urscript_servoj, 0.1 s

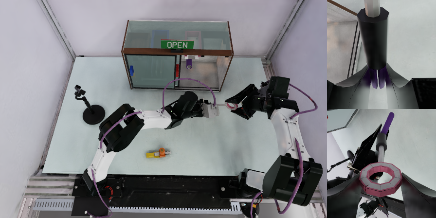R joints -13 72 57 -40 -35 42, 301 -253 193, 59 46 -67, -42 -53 -74, 53. L joints -53 124 78 21 5 44, 369 -157 82, 48 -77 -42, -78 -16 -61, 19. Camera -169 6 955, 51 2 -86, 2 -100 -2
servoj([-0.2325, 1.2545, 0.9871, -0.6921, -0.6191, 0.7321]) # right
rq_move(99) # right
servoj([-0.9193, 2.1646, 1.3579, 0.3678, 0.0926, 0.7697]) # left
rq_move(198) # left

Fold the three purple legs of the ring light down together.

rq_move(26) # right
servoj([-0.9224, 2.1638, 1.3577, 0.3723, 0.0936, 0.7686]) # left
rq_move(219) # left
